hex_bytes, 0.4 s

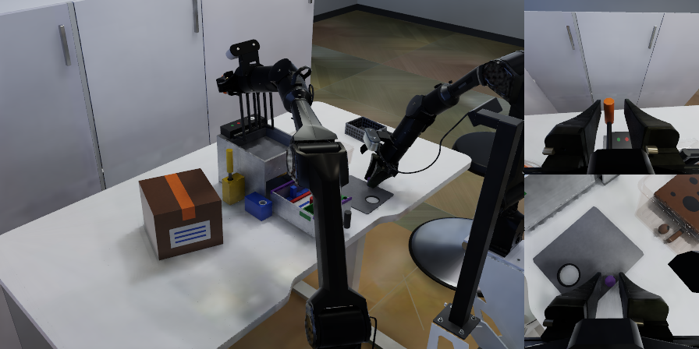R 289 740 1198, -47 88 -2, -4 0 100, 26. L -82 473 1219, -63 31 71, 75 0 66, 35. Camera 762, 0 52 86, 100 0 0

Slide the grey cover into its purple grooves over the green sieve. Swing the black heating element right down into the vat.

800800800800800800C437EF7FA80B7F27E880AAC2
